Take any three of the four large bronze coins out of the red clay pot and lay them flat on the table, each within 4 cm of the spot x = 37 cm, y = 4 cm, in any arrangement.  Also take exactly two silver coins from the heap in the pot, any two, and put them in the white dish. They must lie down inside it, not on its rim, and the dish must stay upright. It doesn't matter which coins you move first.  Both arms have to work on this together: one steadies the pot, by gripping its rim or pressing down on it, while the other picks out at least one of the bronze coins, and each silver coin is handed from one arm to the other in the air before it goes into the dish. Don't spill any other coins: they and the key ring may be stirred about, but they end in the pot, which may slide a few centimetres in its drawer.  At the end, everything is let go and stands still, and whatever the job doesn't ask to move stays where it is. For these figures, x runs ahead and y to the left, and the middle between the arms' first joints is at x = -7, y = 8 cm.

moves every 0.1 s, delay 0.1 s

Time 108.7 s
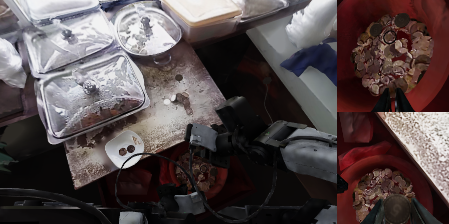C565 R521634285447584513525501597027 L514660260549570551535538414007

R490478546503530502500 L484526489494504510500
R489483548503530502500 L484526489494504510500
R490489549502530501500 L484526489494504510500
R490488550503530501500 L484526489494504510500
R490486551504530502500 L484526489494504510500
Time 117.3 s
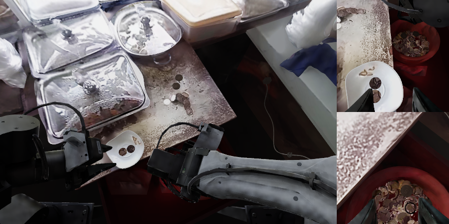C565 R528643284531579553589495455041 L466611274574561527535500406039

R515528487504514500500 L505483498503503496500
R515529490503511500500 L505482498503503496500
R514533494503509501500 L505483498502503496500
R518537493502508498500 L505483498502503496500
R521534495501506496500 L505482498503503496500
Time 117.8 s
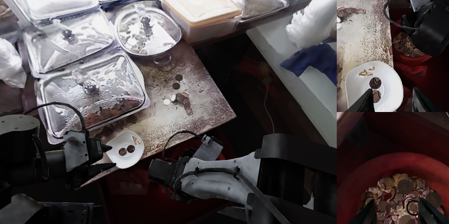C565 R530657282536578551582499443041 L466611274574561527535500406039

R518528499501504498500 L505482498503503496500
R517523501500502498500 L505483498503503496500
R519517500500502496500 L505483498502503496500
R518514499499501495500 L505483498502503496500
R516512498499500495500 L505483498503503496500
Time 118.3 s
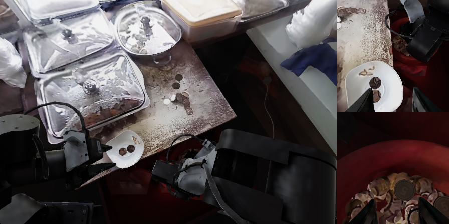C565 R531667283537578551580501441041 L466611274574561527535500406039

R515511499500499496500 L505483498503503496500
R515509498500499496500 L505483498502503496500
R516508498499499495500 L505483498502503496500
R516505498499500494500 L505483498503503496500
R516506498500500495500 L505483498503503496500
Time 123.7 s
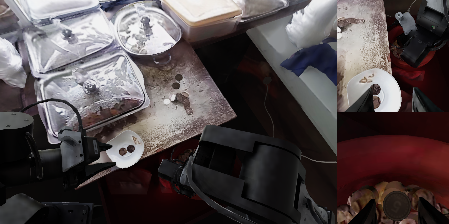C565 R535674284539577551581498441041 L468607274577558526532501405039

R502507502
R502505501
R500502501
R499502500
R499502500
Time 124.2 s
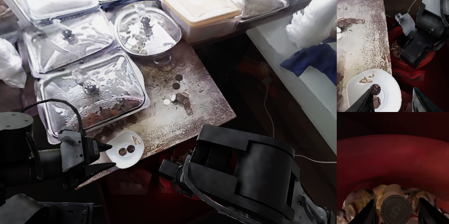C565 R536676285539576551581498442041 L468607274577558526532501405039

R499502500499501501495
R499502500499501501495
R499502500499501501492
R498502499499500501492
R498502499499500501492
R498502499499500501493
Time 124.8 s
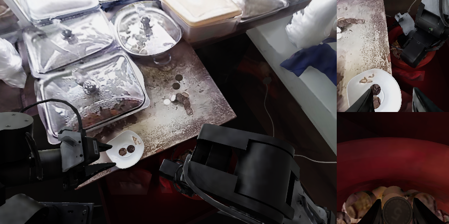C565 R537676285540576551581497441028 L468607274577558526532501405039

R498502499499500501495
R498502499
R498502499
R498501499
R498501499499501501507
R498501499
R498501499
R498501499
R498501499
R498501499
R497501499
R497502499
R497502499
R498502499
R498501499
R498497499
R499494499
R497482497
R495471494
R487455492502500503500
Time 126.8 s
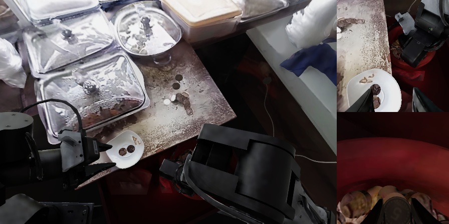C565 R538674284542577548580493441027 L468607274577558526532501405039

R481444491504500505500
R478438495505500506500
R476436502505501507500
R478436515505502507500
R480438524505502506500
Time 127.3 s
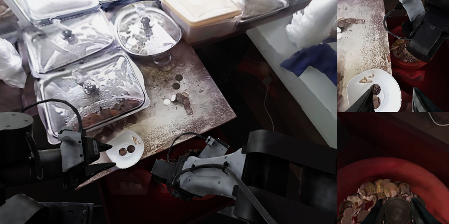C565 R533651281543577548580492441027 L468607274577558526532501405039

R482441535505502505500
R486443542504501504500
R487452545504499502500
R489460544504498501500
R491468540504497499500
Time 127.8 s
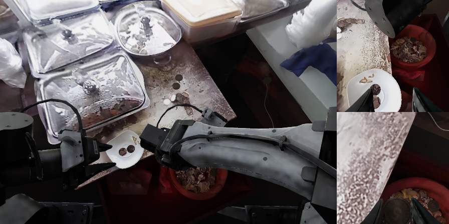C565 R527634296541579546576498435027 L468607274577558526532501405039

R493475541503498498500
R494481543503498496500
R495486545502498495500
R495487544502498495500
R495486545502498495500
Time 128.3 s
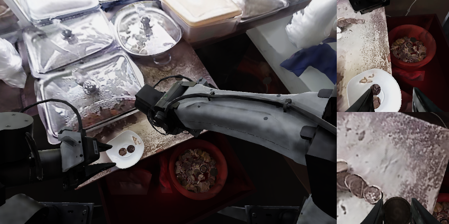C565 R522629314540580545575500434027 L468607274577558526532501405039

R495486544502498495500
R495491544502498495500
R496495544502498495500
R498497537502498495500
R500502532502498495500
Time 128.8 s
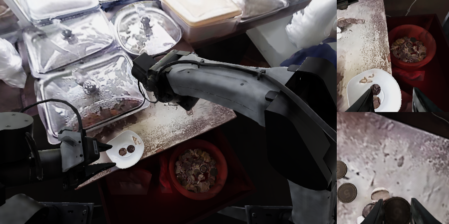C565 R519629331541580545574500433027 L468607274577558526532501405039

R500504527502498495500
R500506525502498495500
R502503520502498495500
R502502516503498496500
R501500514504498497500
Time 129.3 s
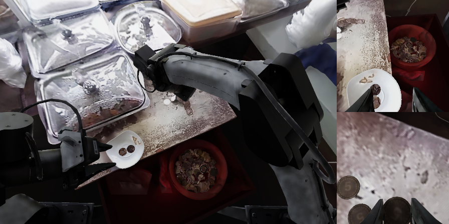C565 R519634339542580544574497433027 L468607274577558526532501405039

R500500513504498497500
R502500512503499496500
R502499512503499497500
R502497511503499497500
R502497510504499497500
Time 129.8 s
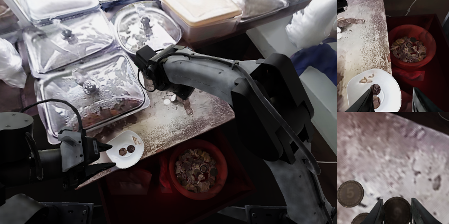C565 R518637341542579544575497434027 L468607274577558526532501405039

R501499509504499497500
R501498507503499497500
R502496506503499497500
R502493506503499497500
R502492507504499497500
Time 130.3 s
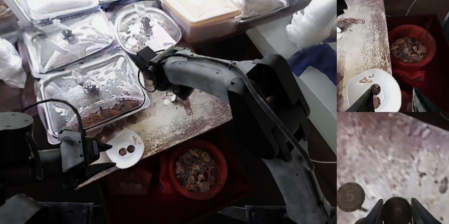C565 R518639342542579544575497434027 L468607274577558526532501405039

R502492506504500497500
R502492506504500497500
R502492506504500497500
R503493506503500497500
R503493506503500497500
R503494504503500497500
R503495503502500497500
R503495503502500497500
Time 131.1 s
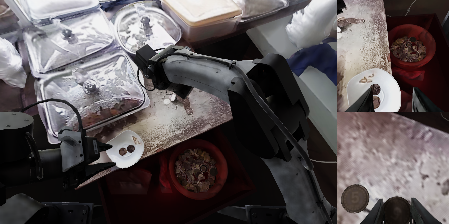C565 R518638343542579545575498434027 L468607274577558526532501405039

R503495503502500498500
R503496502
R503496502502500498500
R503496502502500497500
R503496502502500497500
R503496502
R503496502
R503496502
R503496502
R503496502
R502497501
R501497501
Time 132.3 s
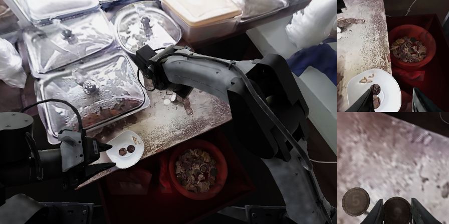C565 R518638344543577547575498434027 L468607274577558526532501405039

hold
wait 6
R500504500
R500508501
R500510502
R500510502
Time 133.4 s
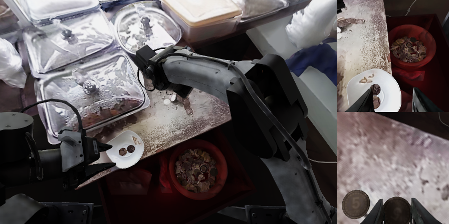C565 R519639344544577546575497434027 L468607274577558526532500405040

R499507503
R499503503
R499503502500499501514
R499503502500499501510
R499503501
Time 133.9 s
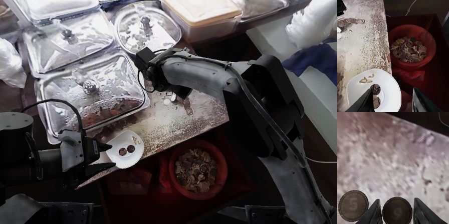C565 R518640344544576547575497434038 L468607274577558526532500405040

R500503501
R500503501
R500503501
R500503501
R501493500
R502483499
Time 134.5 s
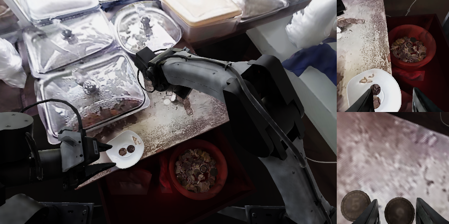C565 R518640345544576547576497435037 L468607274577558526532500405040

R502478496
R499472496
R503461490502500504500
R506450484503500505500
R517444474504501505500
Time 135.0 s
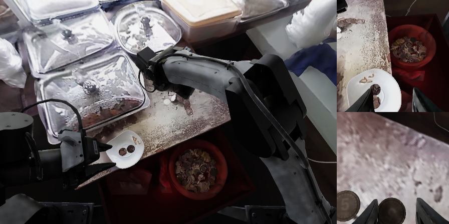C565 R521635342546576545575493435037 L468607274577558526532500405040

R525447466503501505500
R528457464502501503500
R527465466501501503500
R524472469501501503500
R516480478501501503500
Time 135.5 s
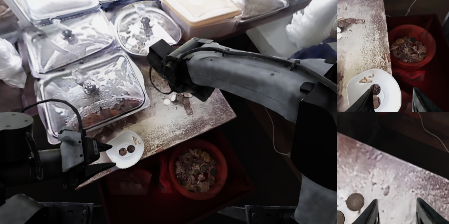C565 R532620330545576546575495435037 L468607274577558526532500405040

R514482481501501503500
R514484481
R514484481501501503500
R512483483502501503500
R511485484501501503500
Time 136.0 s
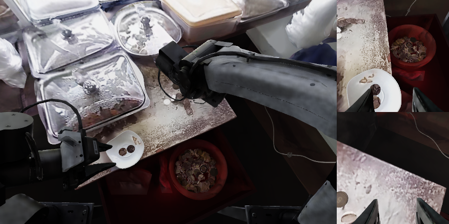C565 R536616325545576547575496435037 L468607274577558526532500405040

R509487486
R509489487
R508489487
R509489487
R509489487
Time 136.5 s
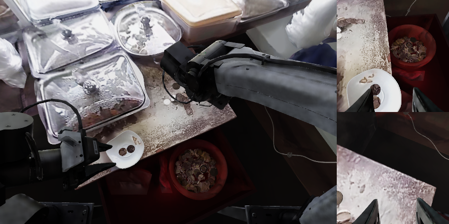C565 R538614322545576547575496435037 L468607274577558526532500405040

R508490488
R505492489
R504493491
R504494491
R504494491
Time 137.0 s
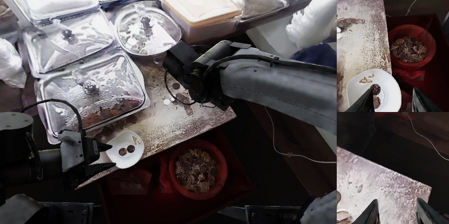C565 R539613321545576547575496435037 L468607274577558526532500405040

R504494491
R504494492
R504494492
R502494494
R501497494
R501498495
R502498495
R502497495
R501498495
R501498495
R501498495
R501497495
R501498495
R501498496
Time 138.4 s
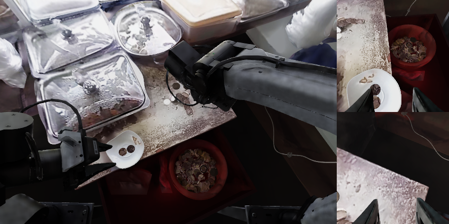C565 R540612320544576547575496434037 L468607274577558526532500405040

R501498496
R501498496
R501498496
R501498496
R501498497
R501498497
R500498497
R500498497
R500498497
R500498497
R500497497
R501498497
R501499498
hold
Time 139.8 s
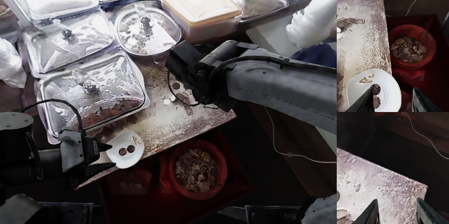C565 R540611320544577547575498434037 L468607274577558526532500405040

hold
hold
hold
hold
hold
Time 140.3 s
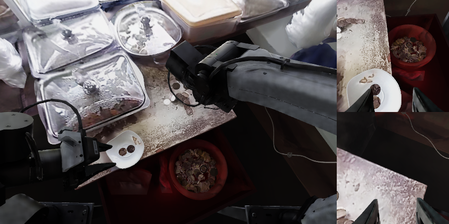C565 R541611319544577547575497434037 L468607274577558526532500405040

done
